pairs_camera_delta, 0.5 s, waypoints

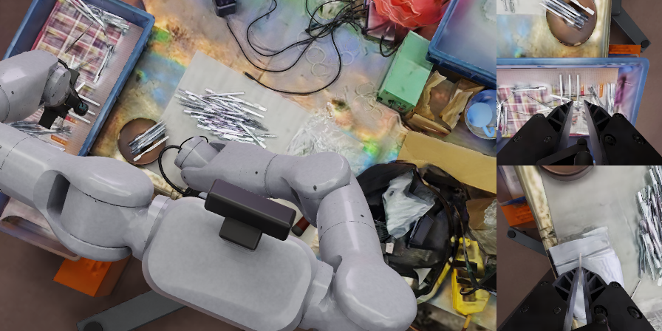R -95 39 1601, 0 16 99, 64 -76 13, 3. L -425 -137 1555, -4 13 99, -44 89 -14, 16. Camera 1641, 0 -16 -99

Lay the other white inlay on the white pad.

R: position x=-1 y=-2 z=-5 rotation rx=+0.1 ry=+0.0 rz=+0.0 grip=+12 | L: position x=+0 y=+0 z=+0 rotation rx=+0.0 ry=-0.1 rz=+0.0 grip=-1
